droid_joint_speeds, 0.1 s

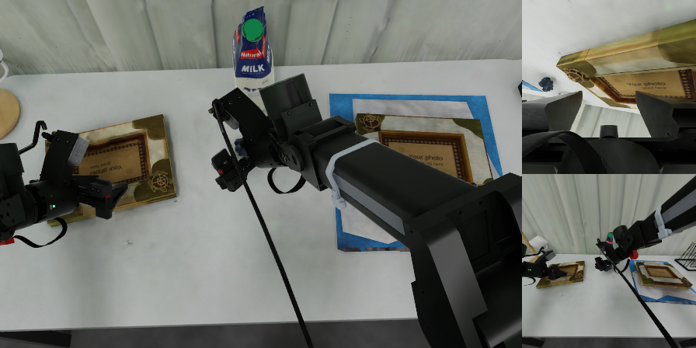R joints 26 139 98 -11 -26 -10, 484 65 92, 29 63 -72, -75 62 24, 66. L joints 15 121 57 8 31 19, 441 276 60, 57 -42 -71, 32 91 -27, 66. Camera 152 -5 702, 44 3 -90, 3 -100 -2

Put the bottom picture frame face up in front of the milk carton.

[0.22, 0.30, 0.43, -0.01, 0.08, 0.13, 0.22, 0.33, 0.07, 0.13, -0.14, 0.07, 0.18, 0.23]
